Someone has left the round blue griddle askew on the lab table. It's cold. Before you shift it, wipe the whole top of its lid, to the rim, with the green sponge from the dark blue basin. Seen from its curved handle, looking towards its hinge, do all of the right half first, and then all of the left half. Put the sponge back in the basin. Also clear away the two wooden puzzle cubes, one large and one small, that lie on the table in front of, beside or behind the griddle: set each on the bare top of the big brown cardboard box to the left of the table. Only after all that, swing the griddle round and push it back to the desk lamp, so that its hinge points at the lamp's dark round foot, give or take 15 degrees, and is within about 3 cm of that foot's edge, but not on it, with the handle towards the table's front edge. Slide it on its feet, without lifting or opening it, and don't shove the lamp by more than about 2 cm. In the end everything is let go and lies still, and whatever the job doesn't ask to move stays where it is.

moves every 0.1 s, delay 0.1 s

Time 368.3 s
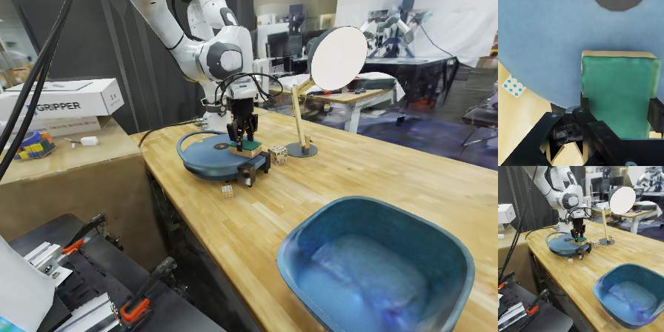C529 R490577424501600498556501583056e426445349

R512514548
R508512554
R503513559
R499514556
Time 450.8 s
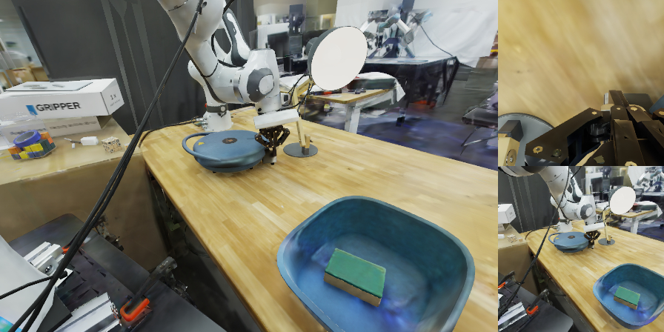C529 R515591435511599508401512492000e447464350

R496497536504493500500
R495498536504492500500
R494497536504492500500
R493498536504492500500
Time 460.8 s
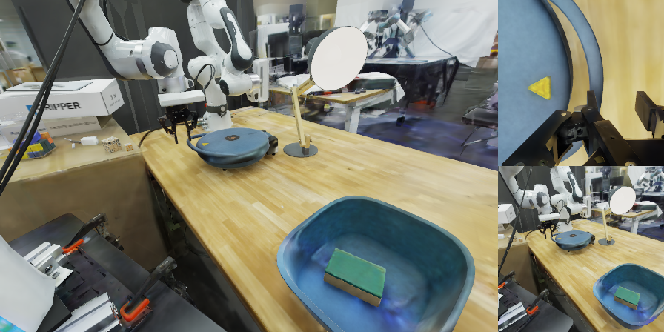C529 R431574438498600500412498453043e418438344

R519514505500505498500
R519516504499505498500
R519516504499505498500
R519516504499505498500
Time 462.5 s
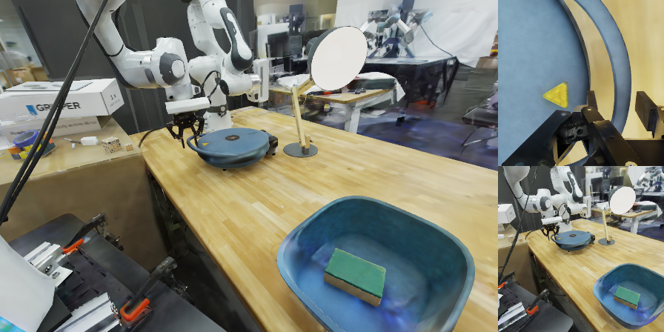C529 R435580441499600501410500457043e419442349

R501498492
R500500493
R499501495
R499501498
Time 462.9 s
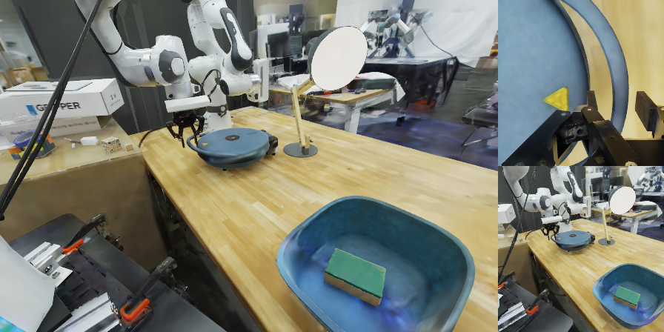C529 R436579439500600500410500457043e419441348

hold
R500500502
R500500502
R500500502
R500500502
R500500502
R500500502
hold
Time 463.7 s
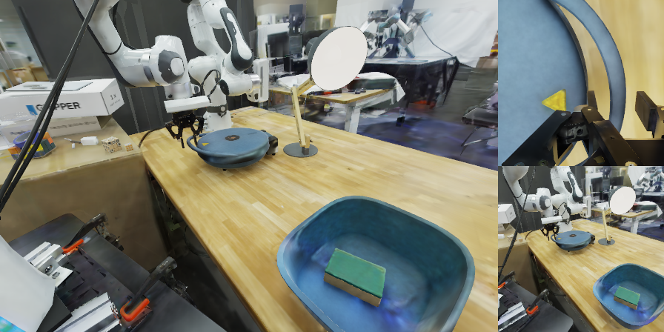C529 R436579439500600499410500457043e419441348

hold
hold
R500501501500500500466
R500501501500500500466
R500501501500500500467
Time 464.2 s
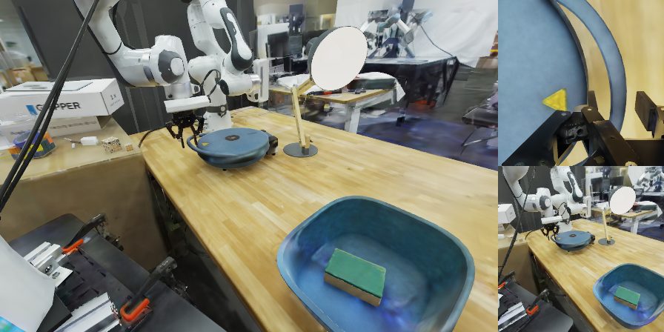C529 R436579439500600500410500457035e419441348

R500501501500500500482
R500501501500500500493
R500501501500501500493
R500501501500501500493
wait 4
R505499500
R510498498
R517495493
R525492489
R529492479500497500490
R534492469500493500490
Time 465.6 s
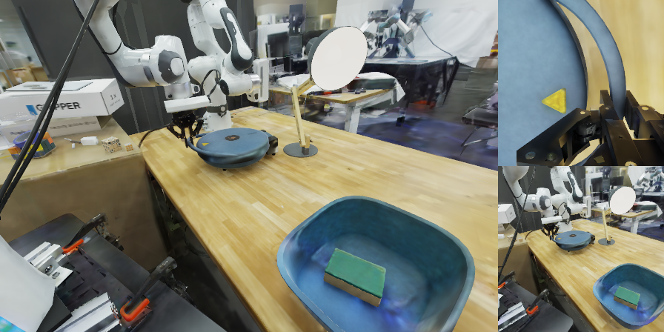C529 R436579439500600500410500457017e419441347

R539492460500489500490
R542492454500486500490
R544492451500485499490
R545492451500485499490
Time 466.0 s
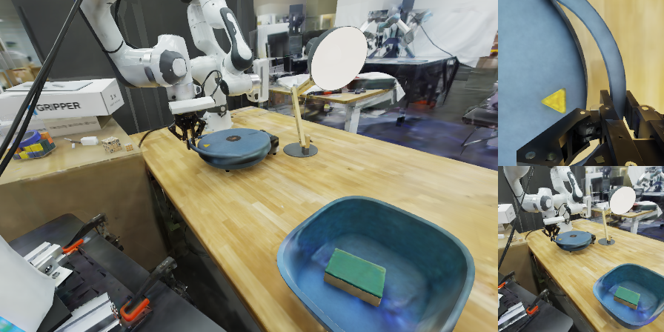C529 R439579433498600500414499448017e421439344

R545492452499485498490
R544492454499485498490
R500500500500500500490
R500500500500500500490
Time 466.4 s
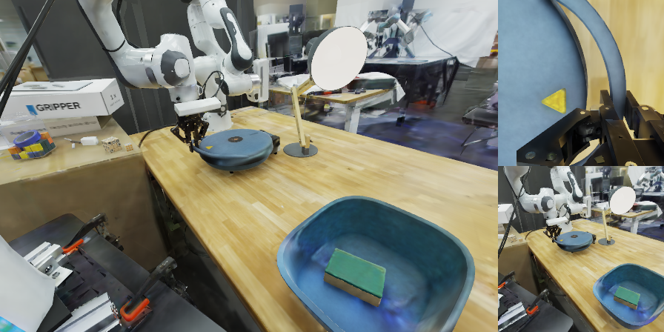C529 R443579428498600501419499441017e423437342

R496500507
R496500507
R499497506499504499490
R502495505499505498490
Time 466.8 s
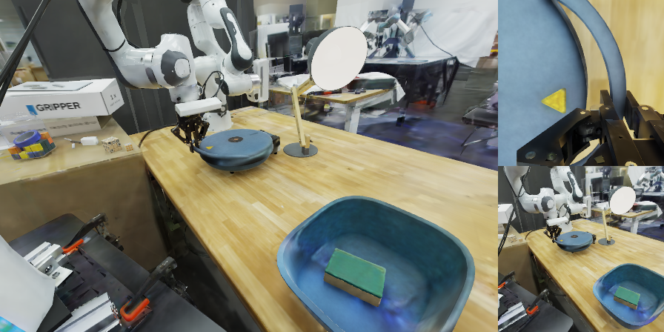C529 R443579427498600501419499441016e423436341

R508490500499505498490
R515486495499504498490
R519486491499502498490
R523486487
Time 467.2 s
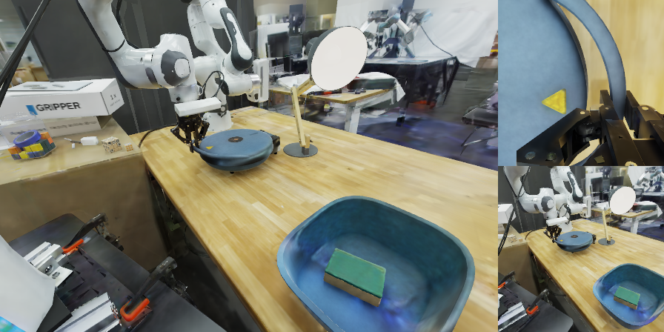C529 R443579427499600501418499442017e423436341

R527486483499499498490
R530486479499497498490
R534486474499495498490
R536486472499494498490
R537486471499493498490
R537486472500493498490
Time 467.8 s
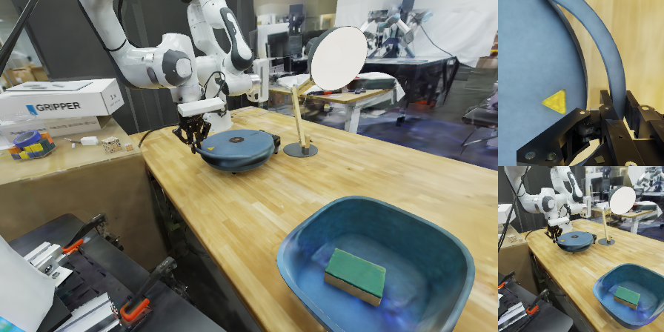C529 R446579424499600500421499439017e424436340

R536486473500493498490
R536486475500492498490
R535486476501492498490
R535486477501492498490
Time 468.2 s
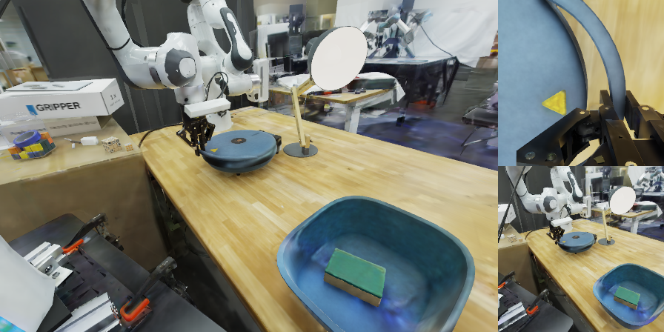C529 R450579419499600499426498433017e425434338

R535486478501492498490
R535486479501492498490
R535486480501492498490
R535486480501492498490
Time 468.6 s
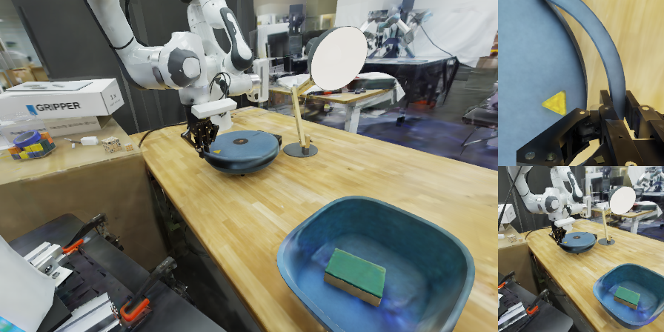C529 R455579414499600498431498427017e427433335

R535486481502492498490
R536486481502492498490
R536486482502491498490
R536486483502491498490
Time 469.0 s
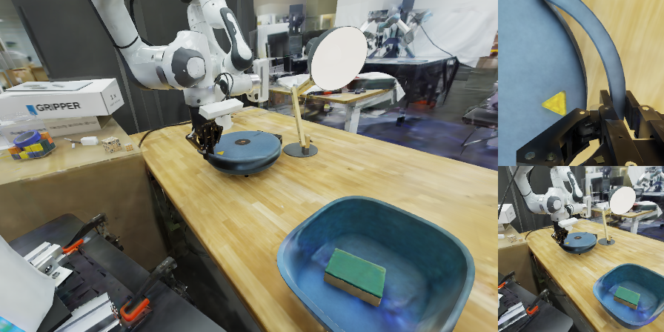C529 R459579411498600498436497423017e428433334

R524489489502494498490
R514491494502496498490
R506493499502497498490
R505493499502498498490
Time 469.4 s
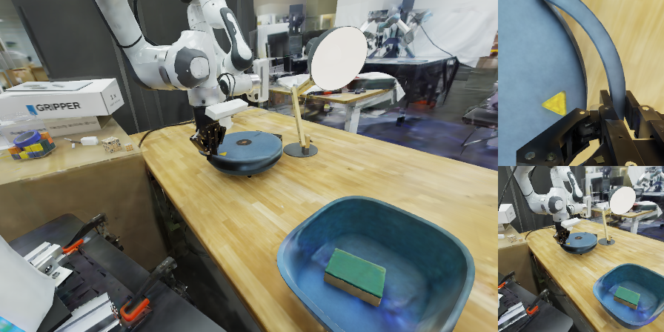C529 R462579409498600498439497420017e429433333

R503496500502498498490
R500498500502498498490
R498500501501498498490
R496502501
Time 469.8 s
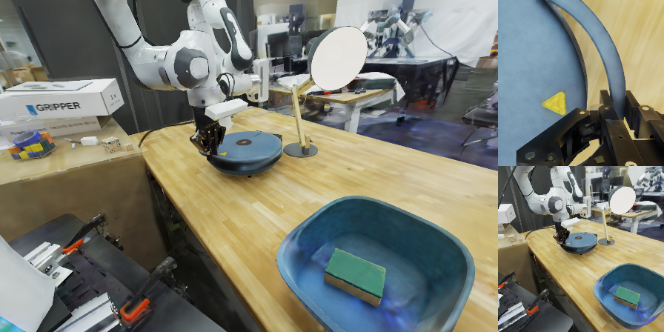C529 R462579409499600499440498420017e429432333

R494504502
R492506503
R491507503
R491507503
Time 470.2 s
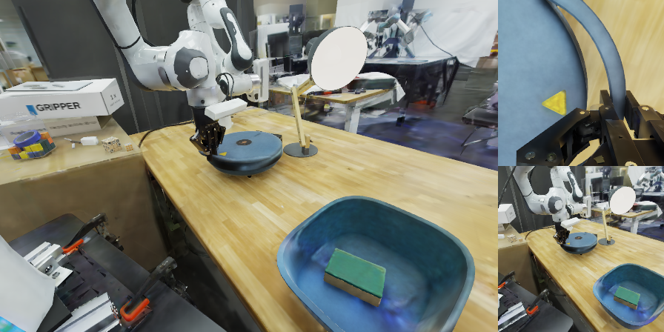C529 R462579409500600499441499420017e429432333

R491507503
R491507503
R491507503
R491507503
R491507503
R491507503
R491507503
R491507503
R491507503
R491507503
R491507503
R491507503
R491507503501499500527
R491507503501499500527
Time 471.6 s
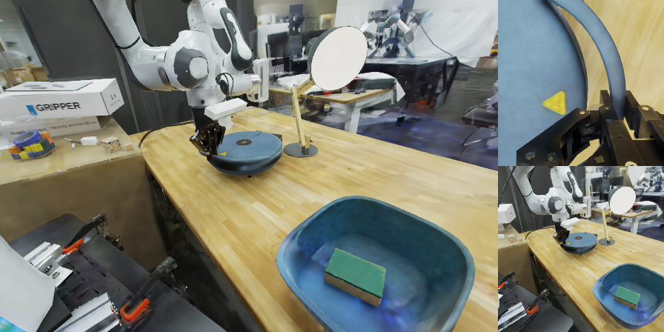C529 R462579409500600499441499420017e429432333

R491507503501499500527
R492507501501499500518
R496504499500499500506
R500501498
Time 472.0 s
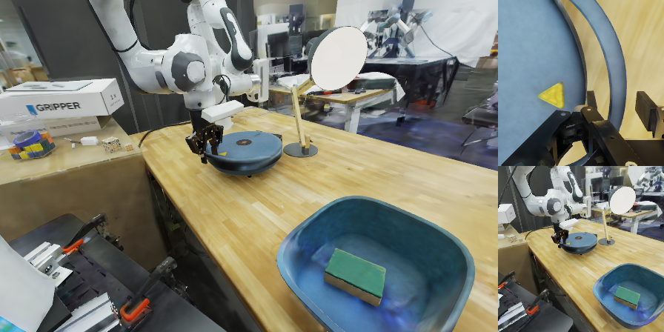C529 R459581410500600500441500419044e429433334

R504498498
R504497498
R503497499
R501497500
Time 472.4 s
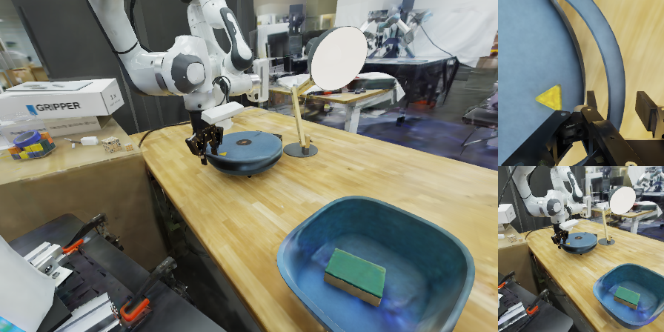C529 R460582409500600500440500420044e429433334

R500497501
R499497501
R501483502
R503469502500501500500
R505458506500502500500
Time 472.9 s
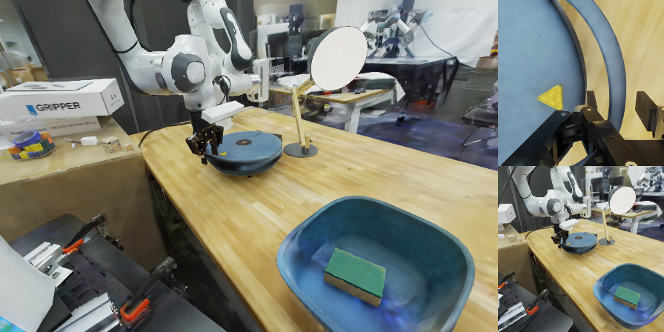C529 R460580410501600500441501420044e428432333

R505453509500504500500
R505464521502506500491
R505479532504508500491
R506494540505511500484
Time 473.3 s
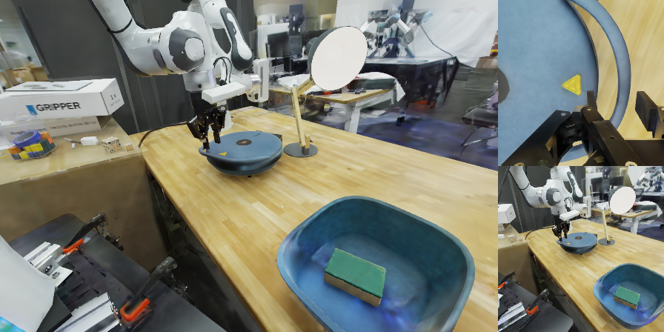C529 R463568414503600502439504421040e425429329

R507505545505512500492
R510511549505512500487
R513514552505512499493
R515515554506512499489
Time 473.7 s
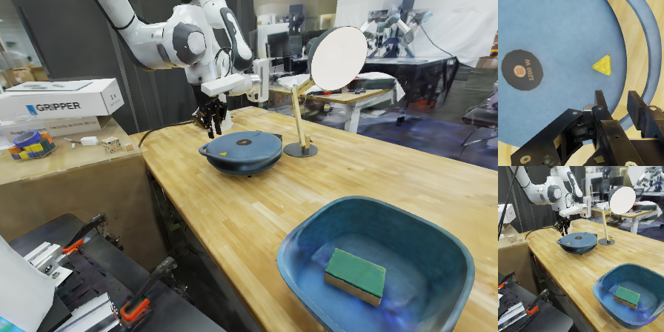C529 R465565427506599508431510428022e425431333

R516515554506512499495
R516515554506512498492
R516515554506512498500
R516515554507512498494
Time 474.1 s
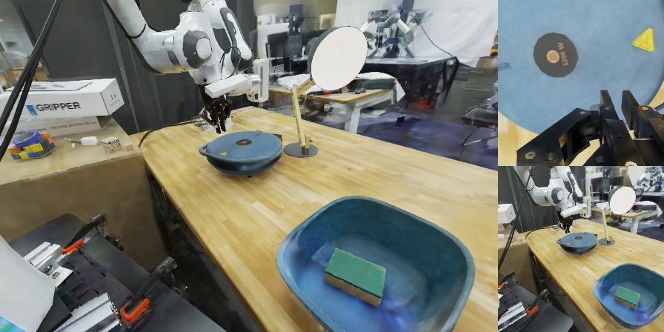C529 R468566439508599513425515435015e427437340

R517516554507512498500
R518517553507511498495
R518517553507511498500
R518517553507511498500
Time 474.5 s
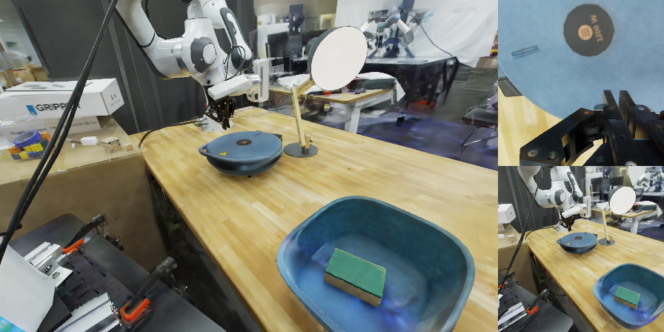C529 R472568454512597520419521445009e428445348

R518517553507512498500
R518517554507512499500
R518517554507511499500
R518518554508511499494
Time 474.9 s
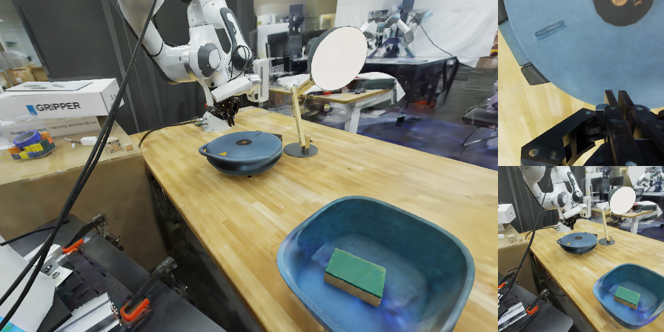C529 R475569466516596524415526453008e428452354

R519519554508511499494
R520521553508511500492
R520523553508511500500
R523531546506510501500
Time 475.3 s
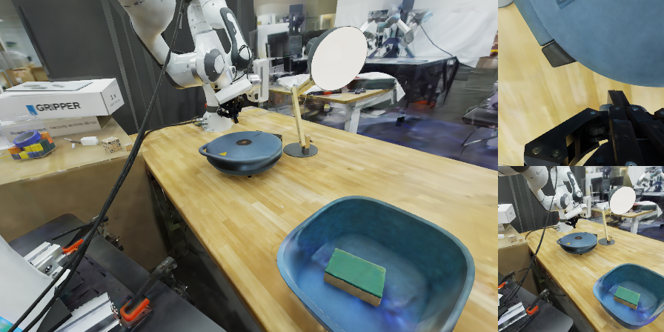C529 R479571480520593530412531463001e429463360

R524536537504508501500
R521533527503506502500
R519533519502505502500
R518530513502504502499
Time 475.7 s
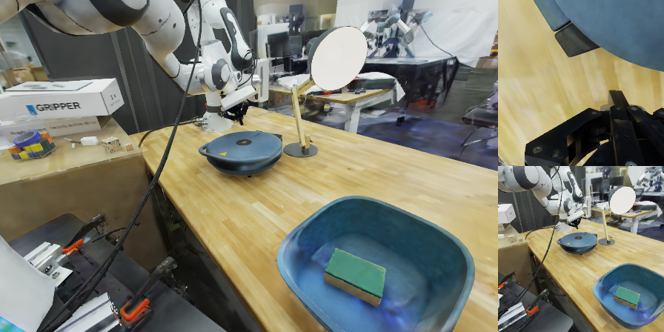C529 R483578489522592533411533468000e430478365

R517527509501504503499
R517524506501504503499
R514519504501504503499
R512518503501503503499
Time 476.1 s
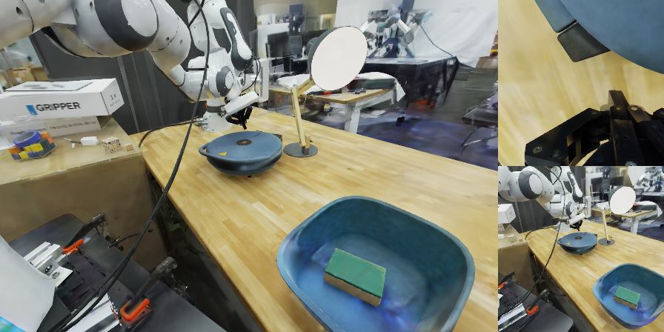C529 R487583492523592533411533469000e431486366

R510518501501503503499
R510518500501503503499
R510519499500503503499
R510520499500502503499
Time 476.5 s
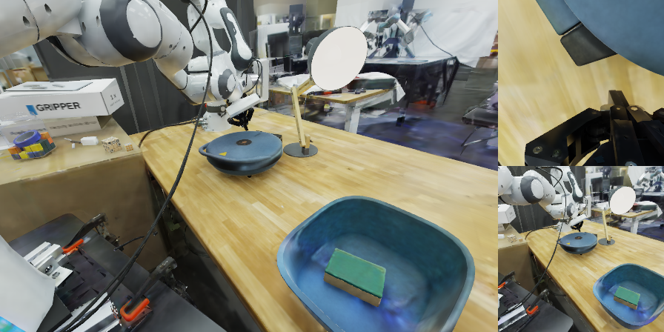C529 R488585493523591533411534470000e432491366

R510518499500502503499
R509515499501502503499
R507513499501502503499
R506511498501502503499
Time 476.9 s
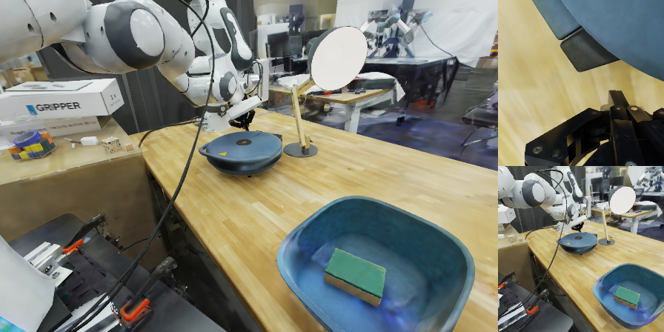C529 R489587493524591533411534470000e432494366

R506510498501502503499
R506510498501502503499
R505510498500501503499
R504508499
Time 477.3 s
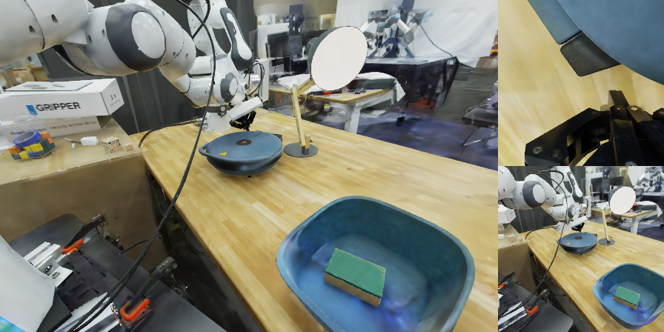C529 R490588493523592533410533472000e433495366

R501504501
R499501502
R497499502
R497498500
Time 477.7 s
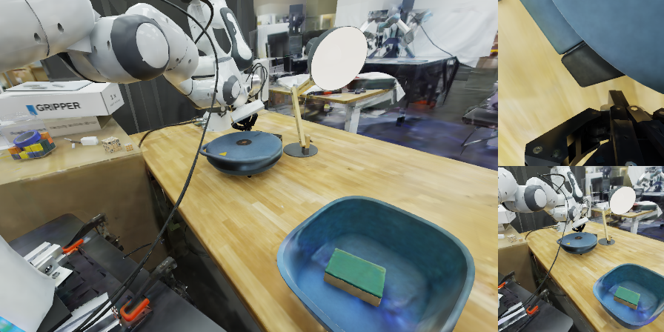C529 R491590492522592533409531472000e434498366

R498498499
R499499498
R499499498
R499499498
R499499498
R499499498
R499499498
R505500490500500499499
R511500482499499499499
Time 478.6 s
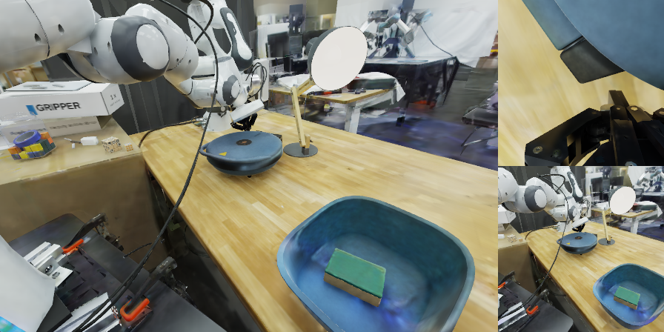C529 R491590493521592533409531471000e434497366

R518499479
R522497478
R523496481
R521496483
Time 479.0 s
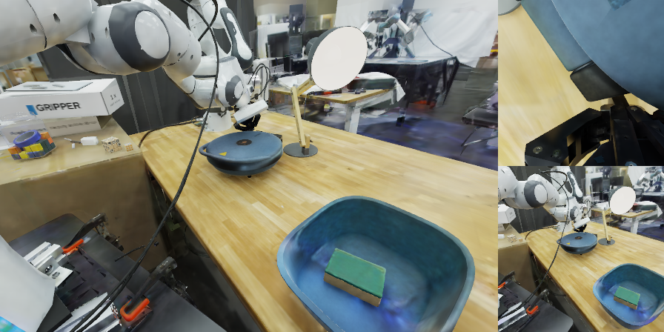C529 R494590489521592533410531470000e435494365

R522499482
R524500482
R525501482
R526501481
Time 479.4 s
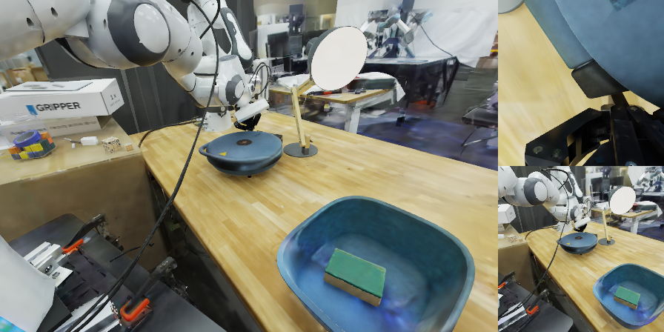C529 R494589489520592534410531470000e436491365

R527502480499502498499
R528502480499502498500
R529503479498503498500
R530503479498504498500
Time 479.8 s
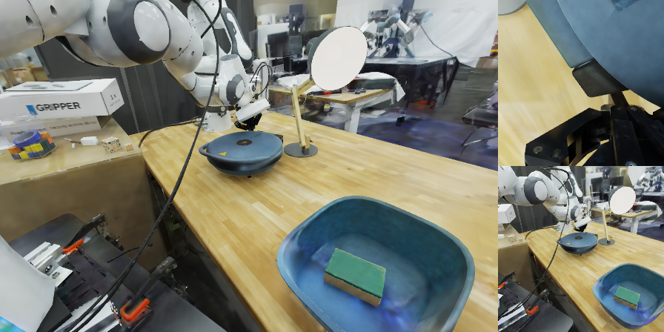C529 R495588488519592535410531470000e437491364

R531504479498505497500
R532504478498505497500
R533504477498506497500
R534505476498507497500
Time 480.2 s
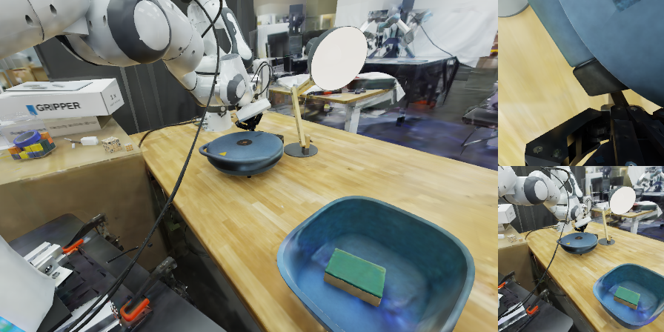C529 R496588488519592535409530471000e437490364

R535505476497507497500
R535505475497508497500
R535506475497508497500
R536506474497509497500
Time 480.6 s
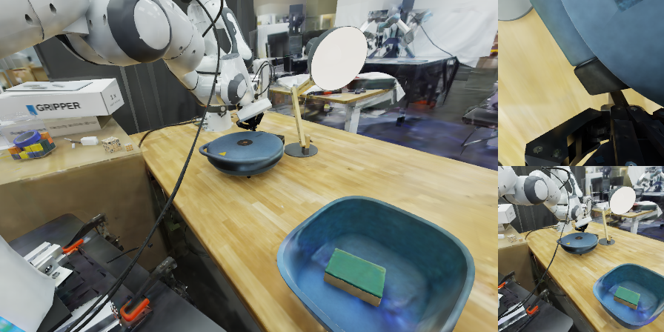C529 R497587487520591535409530472000e437490364

R536507474497509497500
R536507473497509497500
R536507473496509497500
R536508473496509497500
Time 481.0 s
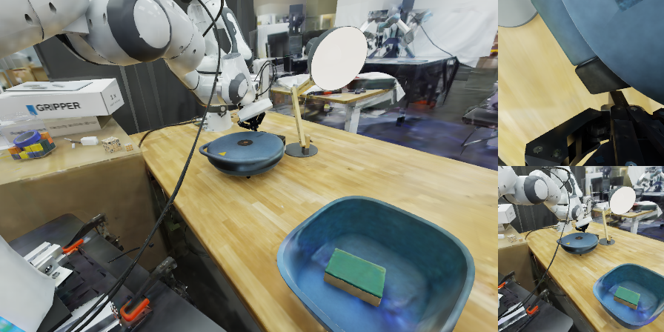C529 R499587487521591535408530476000e437490364

R536508472496509497500
R536508472496509497500
R535509472496509497500
R535509472496508497500
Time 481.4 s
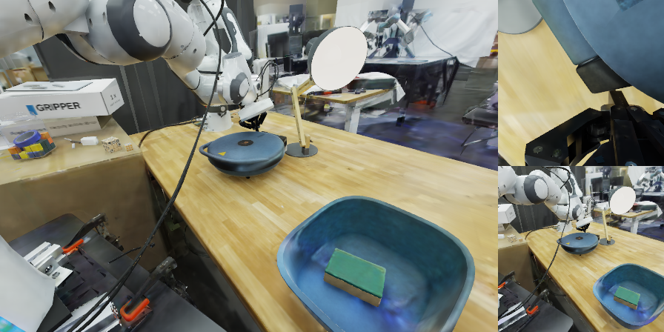C529 R501586486522591535407530479000e438490364

R535510472496508497500
R535510471495509497500
R536510471495509497500
R536510470495509497500
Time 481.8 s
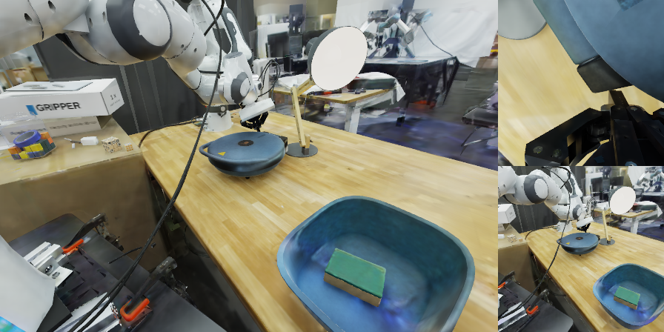C529 R502586485522591534406530482000e438490364

R535510470495509497500
R535511470495509497500
R535511470495509497500
R534511470495509496500
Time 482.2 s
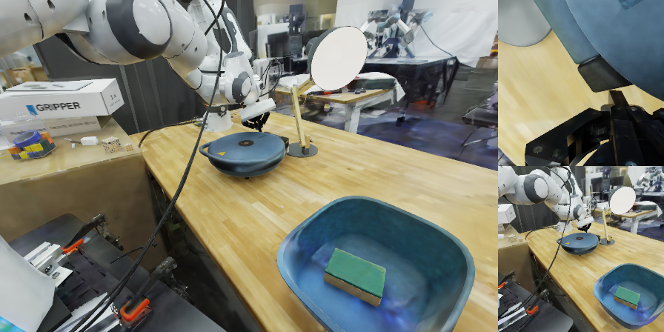C529 R504586484523591534406530485000e438489364

R534511470495509496500
R534511470495509497500
R533512469495509497500
R533512469495509497500
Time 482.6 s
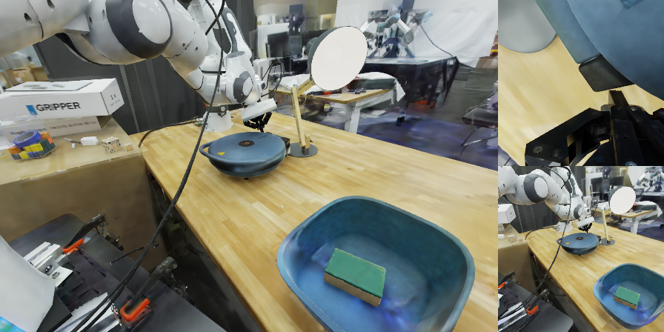C529 R506586483524591533405530488000e438489363

R532512469495509497500
R532512469495508497500
R532512469494508497500
R532512468494509497500
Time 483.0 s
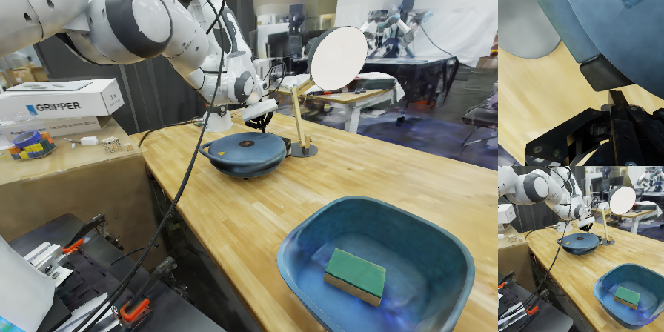C529 R508586482525591532405530491000e439489363

R532512468494509497500
R532512468494509497500
R531512468494509497500
R531512468494509497500
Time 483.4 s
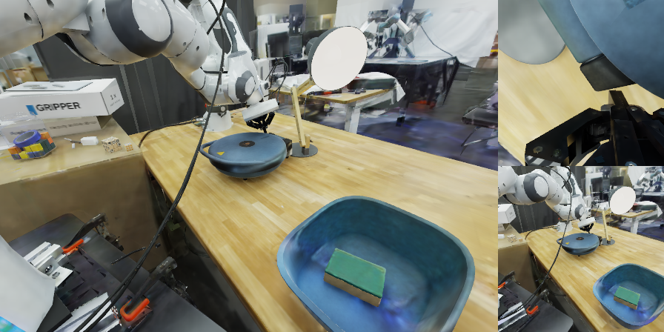C529 R510586481526591531405530494000e439489363

R531512467494509497500
R530512467494509497500
R530512467494509497500
R529512467494509497500
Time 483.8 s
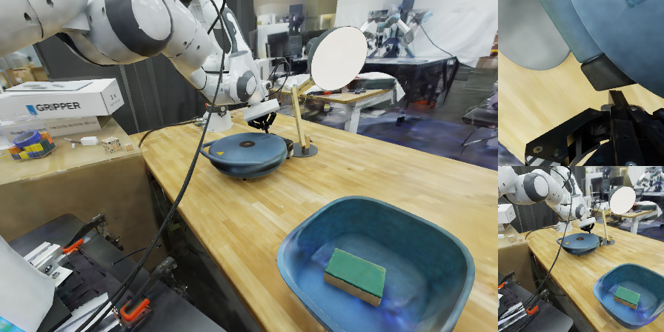C529 R511586480527591530405530497000e439489363

R529512467494509497500
R528513467494509497500
R528512467494509497500
R528513467494509497500
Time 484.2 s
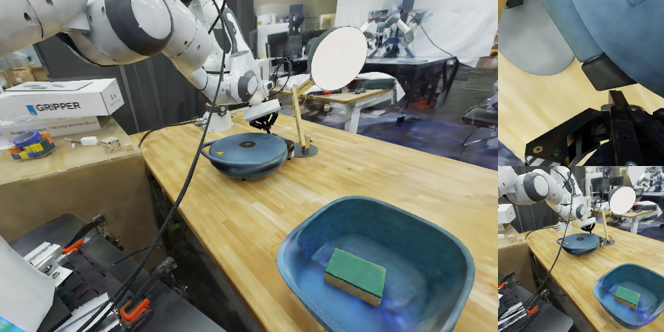C529 R513586479528591530404530500000e439489363

R527513466494509497500
R527513466494508497500
R527513466494508497500
R527512465494509497500
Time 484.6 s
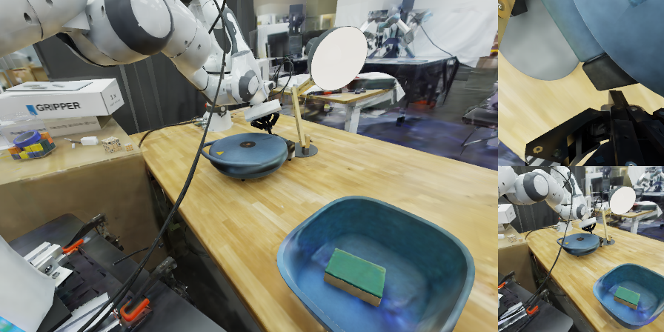C529 R515586478529591529405530503000e439489363

R521512473494508497500
R515512479494507498500
R510511484494506498500
R507511488494506498500
